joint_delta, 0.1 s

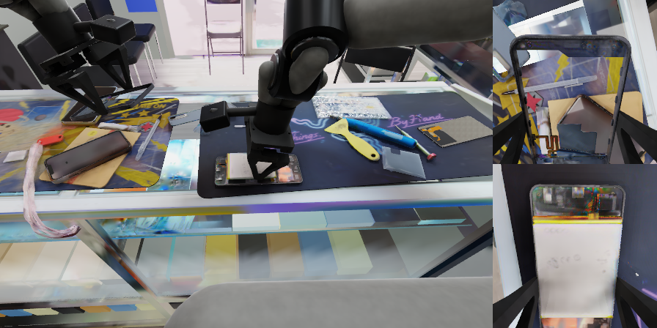R joints -92 33 -78 -118 54 61 -34, 377 34 30, 1 19 -98, 100 3 1, 64. L joints -84 73 -68 -89 25 -10 -90, 454 289 121, -10 -33 -94, -96 27 1, 75. Torso joints 680. Base. Camera 65 62 356, 68 -1 -73, -2 -100 0

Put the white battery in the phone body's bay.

R503499498500500500505495 L500500500500500500500494 B500500500
